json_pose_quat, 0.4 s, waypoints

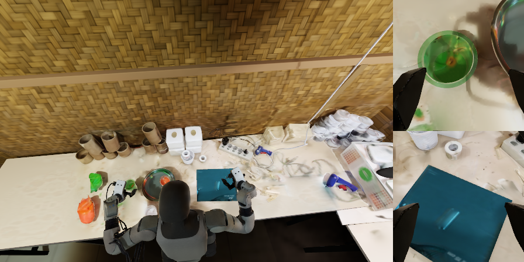R 236 -264 193, 70 37 -61, 42 -90 -6, 82. L 237 335 110, 69 -21 -69, -28 -96 2, 81. Camera -115 -58 1088, 61 -4 -79, -7 -100 -1
{"right": {"position": [0.236, -0.264, 0.193], "rotation": [0.125, -0.878, -0.180, -0.426], "gripper": 0.082}, "left": {"position": [0.237, 0.335, 0.110], "rotation": [0.063, 0.912, -0.126, 0.386], "gripper": 0.081}}

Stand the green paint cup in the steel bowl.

{"left": {"position": [0.234, 0.355, 0.111], "rotation": [0.052, 0.914, -0.112, 0.386], "gripper": 0.082}}
